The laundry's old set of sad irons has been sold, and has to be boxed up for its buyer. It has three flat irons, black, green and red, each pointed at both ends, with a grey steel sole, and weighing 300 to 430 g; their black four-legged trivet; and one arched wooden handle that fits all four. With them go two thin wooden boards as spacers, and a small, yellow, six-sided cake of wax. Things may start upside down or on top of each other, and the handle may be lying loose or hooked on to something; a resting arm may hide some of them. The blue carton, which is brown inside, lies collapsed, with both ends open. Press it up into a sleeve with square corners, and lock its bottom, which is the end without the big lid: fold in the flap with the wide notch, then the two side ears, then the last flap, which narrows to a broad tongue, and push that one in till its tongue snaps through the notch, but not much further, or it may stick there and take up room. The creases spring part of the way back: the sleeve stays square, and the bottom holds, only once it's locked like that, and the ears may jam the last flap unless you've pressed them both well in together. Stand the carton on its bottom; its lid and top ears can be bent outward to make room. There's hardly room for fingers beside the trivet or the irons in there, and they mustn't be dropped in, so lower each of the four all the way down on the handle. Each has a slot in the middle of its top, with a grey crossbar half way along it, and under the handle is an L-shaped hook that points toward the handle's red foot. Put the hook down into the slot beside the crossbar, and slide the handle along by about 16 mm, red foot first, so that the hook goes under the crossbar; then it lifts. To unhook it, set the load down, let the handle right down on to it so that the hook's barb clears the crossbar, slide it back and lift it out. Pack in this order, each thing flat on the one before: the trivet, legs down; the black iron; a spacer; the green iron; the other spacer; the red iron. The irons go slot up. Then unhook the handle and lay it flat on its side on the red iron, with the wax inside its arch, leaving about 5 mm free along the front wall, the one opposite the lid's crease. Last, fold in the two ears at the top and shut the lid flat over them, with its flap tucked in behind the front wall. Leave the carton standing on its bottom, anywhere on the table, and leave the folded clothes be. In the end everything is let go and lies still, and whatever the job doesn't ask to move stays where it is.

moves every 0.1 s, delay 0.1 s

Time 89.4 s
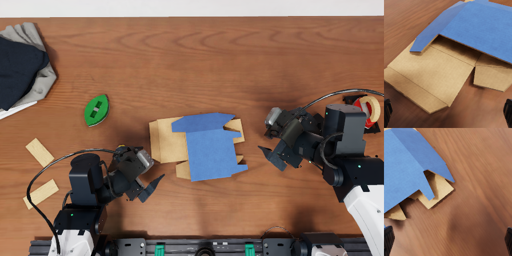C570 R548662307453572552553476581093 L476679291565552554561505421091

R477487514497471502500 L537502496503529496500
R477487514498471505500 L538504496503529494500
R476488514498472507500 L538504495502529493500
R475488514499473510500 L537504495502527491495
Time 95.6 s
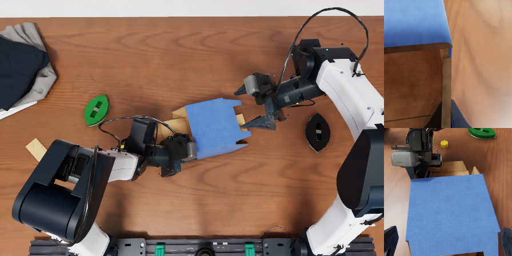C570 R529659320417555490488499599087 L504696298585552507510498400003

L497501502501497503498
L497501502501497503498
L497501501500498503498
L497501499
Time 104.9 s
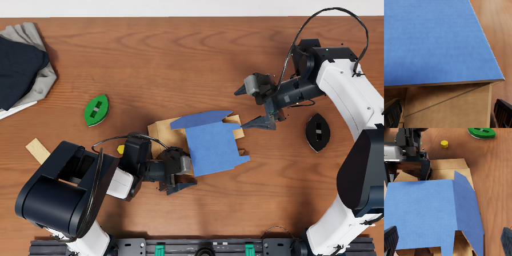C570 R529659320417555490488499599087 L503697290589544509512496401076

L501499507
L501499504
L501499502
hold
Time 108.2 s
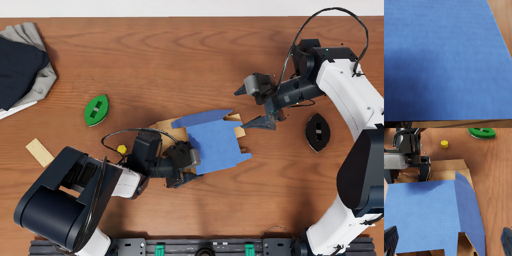C570 R529659320417555490488499599087 L506696293586550511519489402054

L497499506498499500491
L496501505501499502487
L496502505503499503490
L495502506505499503486
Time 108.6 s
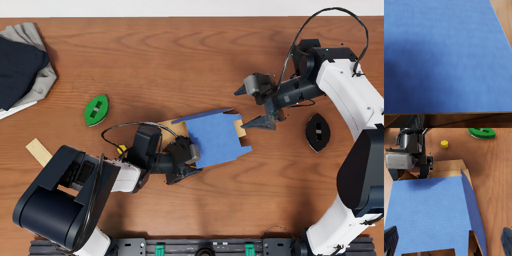C570 R529659320417555490488499599087 L506696294586551510519486403037

L495502506506500504491
L495502507507500504487
L496500508508500504491
L496499509508500503487
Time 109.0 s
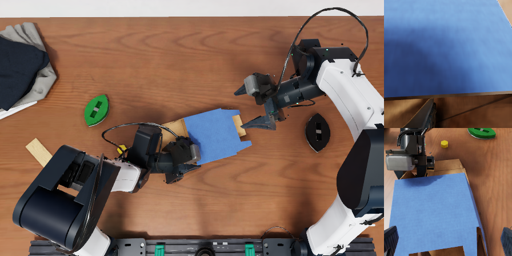C570 R529659320417555490488499599087 L506697295584553512519491402020

L497498510508499503491
L496497511506499503487
L496497512504498503491
L496497510503498502500
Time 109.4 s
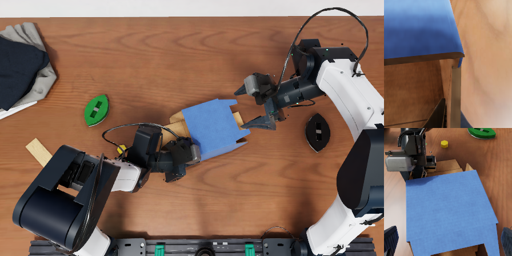C570 R529659320417555490488499599087 L506697296583554514519496402004

L496498506502499502500
L496498505
L496498505
L496498505
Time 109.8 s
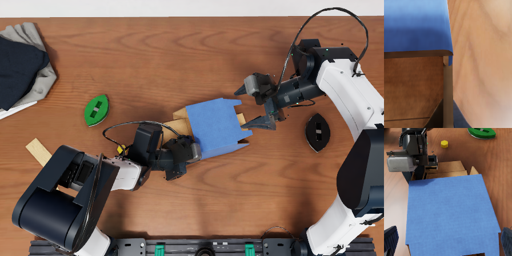C570 R529659320417555490488499599087 L506696297583555514519497402003

L496499504
L497499503
L498499503
L499500502
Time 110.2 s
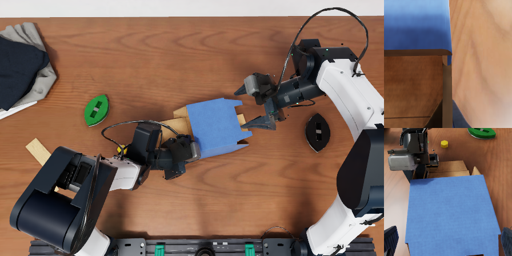C570 R529659320417555490488499599087 L505696298582555515520498402003

hold
hold
hold
L490500498501501496499
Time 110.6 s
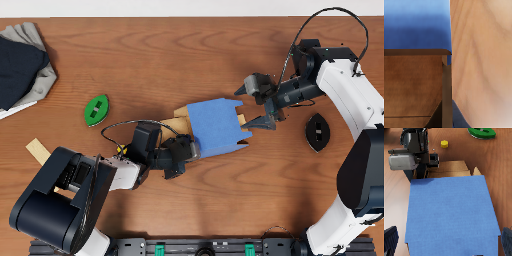C570 R529659320417555490488499599087 L505696298582555515520498402003

L480500496501502492499
L474500491501505488499
L476502482500509485499
R503506490500500500477 L478502478500511483499
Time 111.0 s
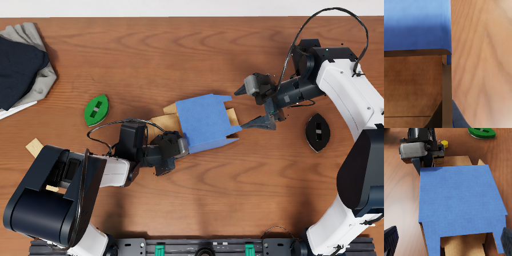C570 R529659320417555490488499599087 L497695302584551520523501403003

R506513480500500500477 L480501476500512482499
R508519473500500500475 L490498479500510486499
R508516473503500501485 L500495485502509489499
R509516478505500501484 L504496489501506493499
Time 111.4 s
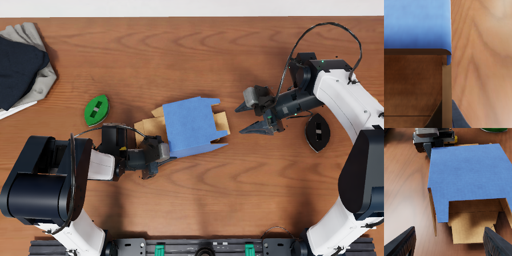C570 R530665313417554487487504599054 L489696299590541515517499402003

R508517481504500500491 L504497491500505494499
R506517484503500500489 L504497493499504494499
R505515486503500500493 L504497494499503494499
R505512489503501500500 L504497495498502495499
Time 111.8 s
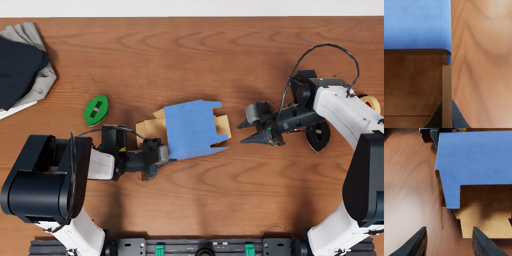C570 R531673307417554487487503599037 L490696297591538513514500401002

R505505493503501500500 L502497496499501497499
R504503494503501500493 L502498497
R504503495504500500493 L501500498
R504504494503500500500 L500501498
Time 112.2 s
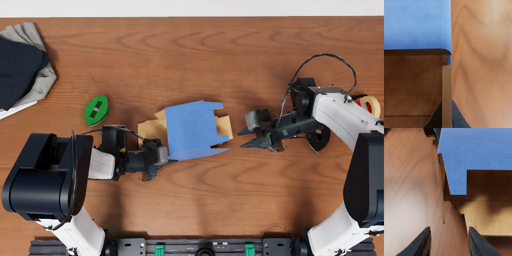C570 R532676305417554488487502599031 L490695297593535512513500401002

R504504494 L500502497
R504505494 L500502497
R504505494 L500502498
R504503495 L500502498
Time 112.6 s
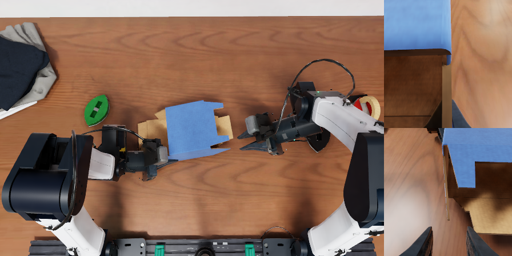C570 R532679304417554488487502599029 L490695297593535512512500401002

R504501497 L500502498
R503500498 L500502498
R503499499
R503499498
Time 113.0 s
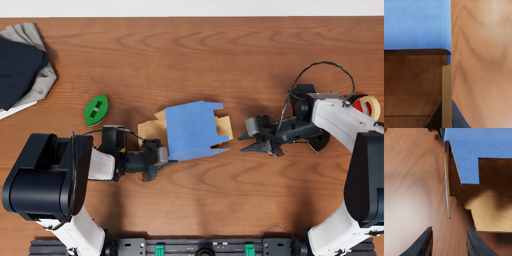C570 R533679303417554488487501599029 L490695296593535512513499401002

R503499498
R502498499
R502498500
hold
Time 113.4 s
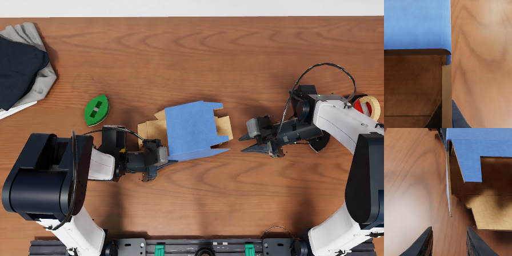C570 R533679303417554489487500599029 L490695296593535512513499401002

hold
hold
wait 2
R493508499
R488514499
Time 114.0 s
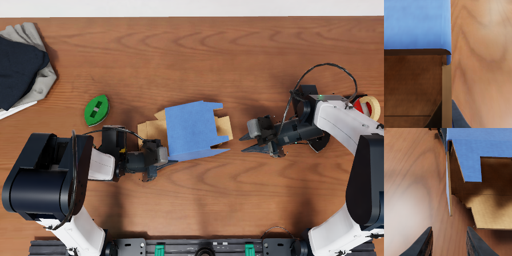C570 R533680303417555490487498599029 L490695296593535512513499401002

R488512497
R484509494494500500492
R483508494494500500492
R483507494494500500500
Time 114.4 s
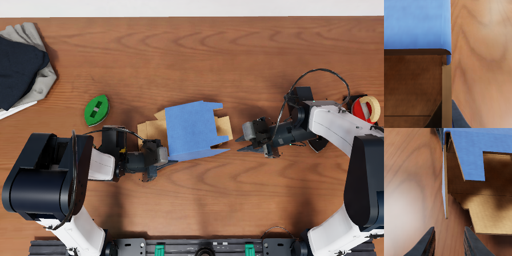C570 R531683303417555492487494599023 L490696296593535512513499401002

R488505494494501500500
R489504495494501501495
R489503495495501501495
R487503495495500501500
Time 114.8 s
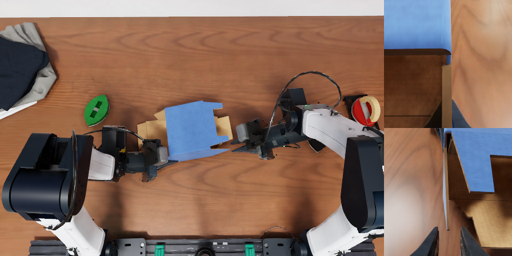C570 R528685303417555492487496599018 L490696296593535512513499401002

R486502495495500501500
R486502496496501501500
R489501495495501501500
R492500495494501501500
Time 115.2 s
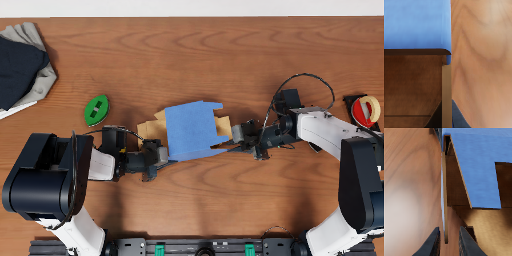C570 R525686302417556492487496599017 L490696296593535512513499401002

R494498496496500501500
R494498497497500501492
R494498497497500501492
R494498497497500501500
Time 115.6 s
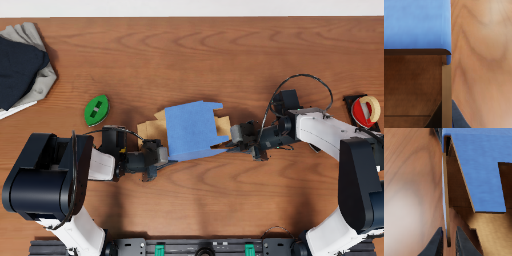C570 R524686302417556491488498599010 L490696296593535512513499401002

R496498498
R498498499
R498498499
R498498499500499501493
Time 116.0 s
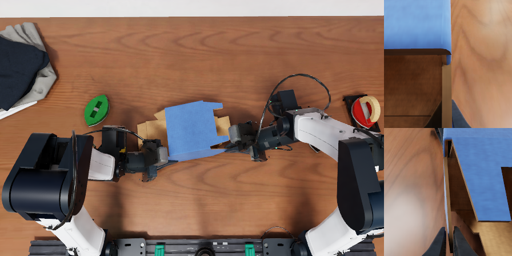C570 R524686302417555490488500599008 L490696296593535512513499401002

R499499500500499501493
hold
R500499502
R500499502
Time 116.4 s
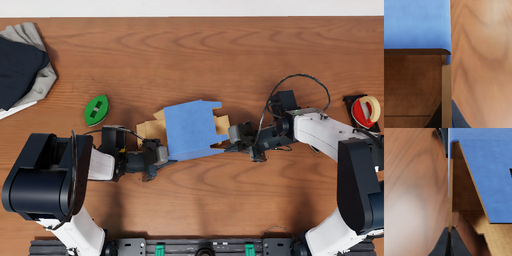C570 R523686301417555490488500599002 L490696296593536512514498401002

R500499502
R499499502
R499499502
R499499502
R500499502
R499499502
R499499502
R499499502
R500499502
R500499502
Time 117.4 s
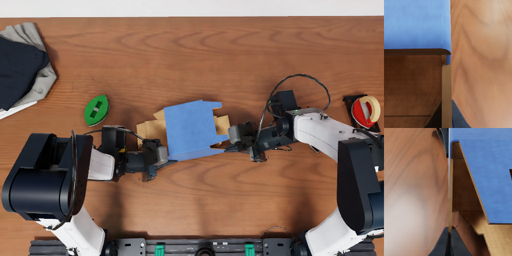C570 R523686301417555490487500599002 L490696296593536512514498401002

R500499502
hold
hold
L500500499500500500514
L499500498500500500510
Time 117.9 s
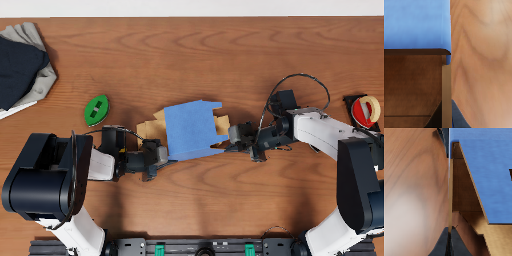C570 R523686301417555489487500599002 L490696296593536512514498401004

L499499498500500500505
R500501497 L498498499
R500501497 L501497500
R500501497 L504497501
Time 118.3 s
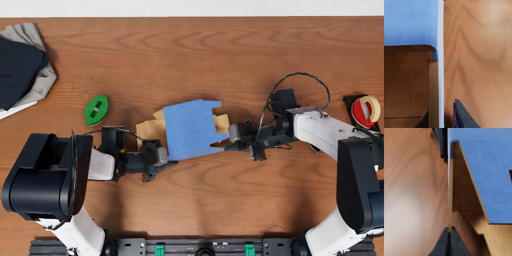C570 R523686302417555490487499599002 L490695296593535511513498401012

R500501498 L506497501
R500501498 L507497501
R500501497 L507497501
R500501497 L508497501498498502500
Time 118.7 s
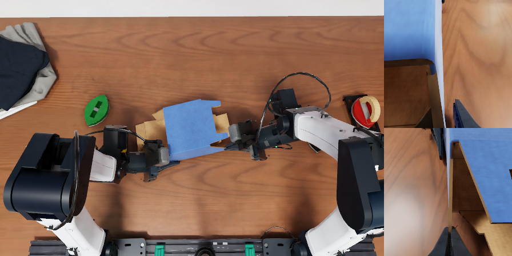C570 R523686302417555490487499599002 L492695296593534511512500401011

R499501497 L506497501498498502500
R500500500500500500499 L500500500500500500500
R500500500 L500500500
hold
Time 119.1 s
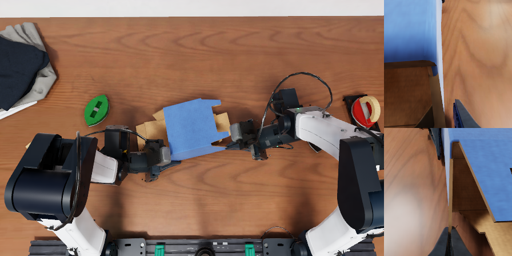C570 R524686303417555491488499599002 L492695296593535512513499401011

hold
hold
L500497501499500500500
L499494503
L498492505
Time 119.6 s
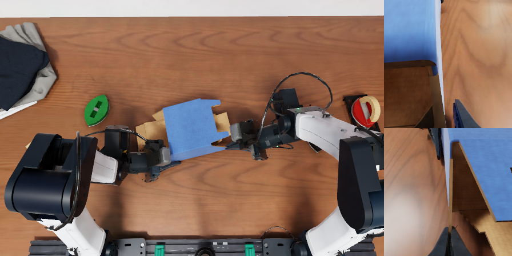C570 R524686303417555491488499599002 L492695295593535511512498401011

L500489508503499500500
L502487508504499500500
L502488507504499500500
L501489507503499500500
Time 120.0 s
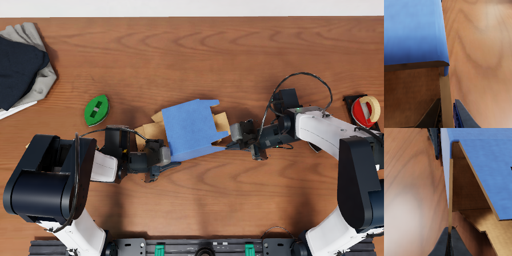C570 R524685303416554491488499599002 L492694295593535510512496401011

L501491506
L501491506
L502491506503499500500
L502491506503499500500
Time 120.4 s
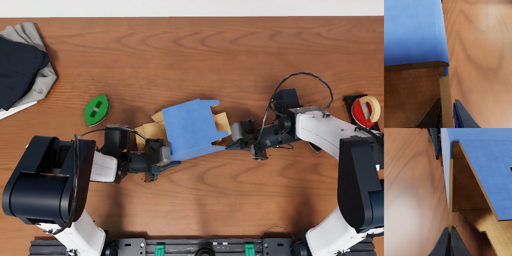C570 R524685303416554491488499599002 L492694295593535510512497401011

L502492505
R500502499 L502493504
R500502499 L502493504503500499489
R500502499 L502493504503500499489
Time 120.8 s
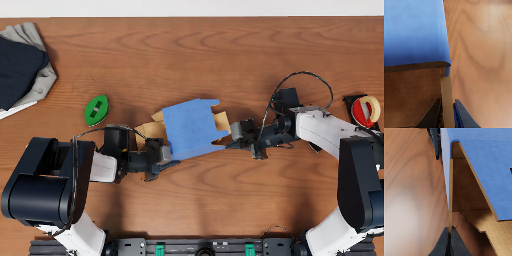C570 R524685303416554492489498599002 L492694296593536511513497401007

R498502497 L503493503
R498502497 L503493501
R498502497 L503493501
R498502497 L503493501
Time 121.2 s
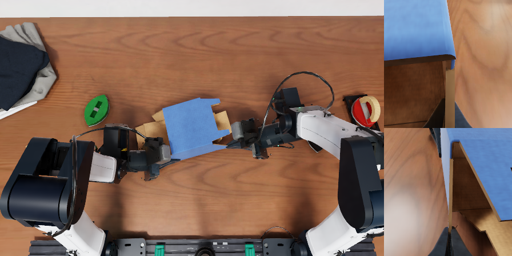C570 R525685304416554492489498599002 L492694297592536513514498401003

R498502497 L503493501
R498502497 L503493501
R498502497 L503493500
R498502497 L503493500
R498502497 L503493500
R498502497 L503494500
R498502497 L503494500
R498502497 L503494500
R498502497 L503494500
R499501498500499499514 L502497500500501499498
R500500500500500500511 L500500500499500500498
R500500500500500500515
R504501502500501499507
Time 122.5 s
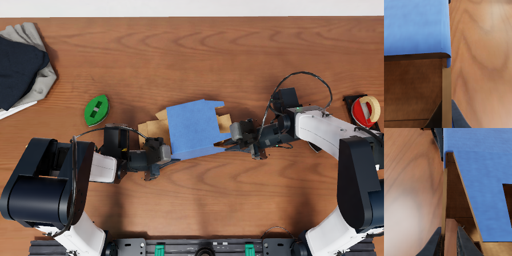C570 R523685303416553491488498599015 L492694297592536512514498401003

R504503502
R505503503
R505504503500501497500
R505504503500501497500 L500499502
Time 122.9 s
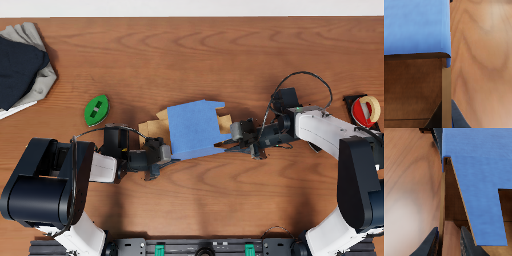C570 R523684303415552491488498599020 L492694297592536512514498401003

R517499502500501497500 L500499502
R528495501500501497500 L500499502
R533488506503500497510 L500499502
R531483510506498497510 L500499502
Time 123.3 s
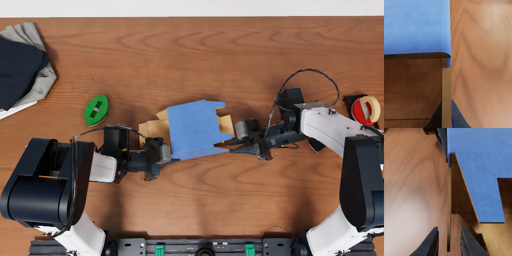C570 R527682302415552489489504599022 L492694297592536512514498401002

R518477516507497497522
R508473521507497497518
R503479518505498497508
R500480519503499497519 L500502501
